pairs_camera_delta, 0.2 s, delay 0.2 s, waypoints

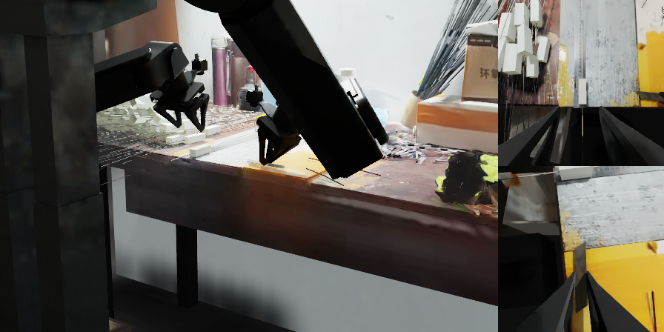R 37 -15 1429, -38 76 54, 65 -19 73, 17. L -126 -89 1503, 25 74 62, 83 16 -53, 59. Camera 384, 1 -97 -26

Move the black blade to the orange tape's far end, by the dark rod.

R: position x=+0 y=-21 z=-2 rotation rx=+1.6 ry=-0.3 rz=+0.1 grip=-13 | L: position x=+0 y=-1 z=-1 rotation rx=+0.0 ry=-0.1 rz=-0.2 grip=+1
